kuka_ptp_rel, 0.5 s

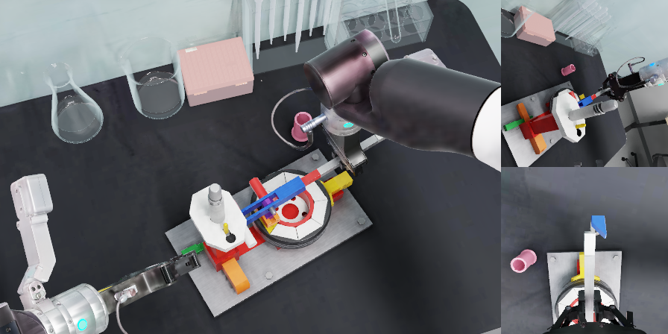R joints 110 12 -139 -63 -138 -18 -63, 526 -150 141, 4 -12 -99, -95 -30 -1, 11. L joints -17 62 23 -120 -129 42 23, 390 104 230, 38 -76 -52, -20 -62 76, 19. Camera 93 86 1089, 42 -10 -90, -23 -97 0

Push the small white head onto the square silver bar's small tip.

R: PTP_REL {A1 -0.23, A2 -1.23, A3 0.57, A4 -0.32, A5 0.55, A6 -1.54, A7 0.30}
R: GRIP(0.0)
L: GRIP(18.2)
